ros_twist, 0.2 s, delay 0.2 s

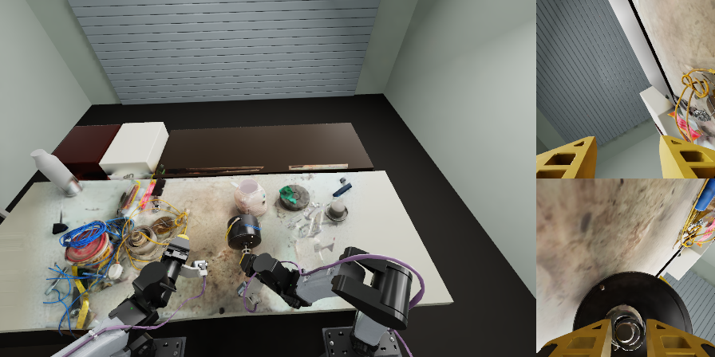R 242 18 66, 63 59 -51, -2 67 74, 18. L 272 216 162, 97 -11 -21, -14 45 -88, 36. Camera -88 -46 847, 67 -2 -75, -5 -100 -1

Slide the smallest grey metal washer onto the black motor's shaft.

right_twist: {linear: {x: -0.001, y: 0.000, z: -0.001}, angular: {x: 0.00, y: 0.00, z: 0.00}}
right_gripper: {position: 0.014}
left_twist: {linear: {x: 0.000, y: 0.000, z: 0.000}, angular: {x: 0.00, y: 0.00, z: 0.00}}
left_gripper: {position: 0.037}
